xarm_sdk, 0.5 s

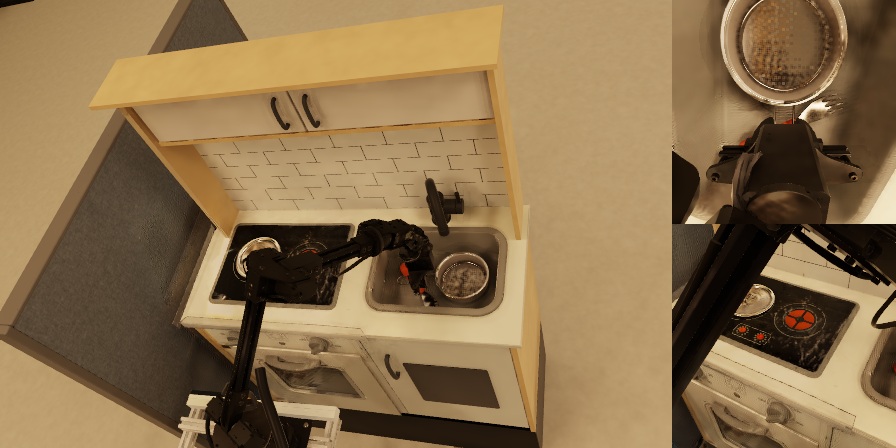R 343 -213 -33, 1 0 -100, -99 -13 -1, 21. Camera -214 -495 931, 54 38 -75, 20 -93 -32
arm.set_servo_cartesian([343.3, -213.3, -32.5, -179.2, 0.0, -82.6])
arm.set_gripper_position(315)

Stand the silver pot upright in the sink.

arm.set_servo_cartesian([342.7, -213.1, -32.6, -179.3, 0.0, -82.6])
arm.set_gripper_position(601)
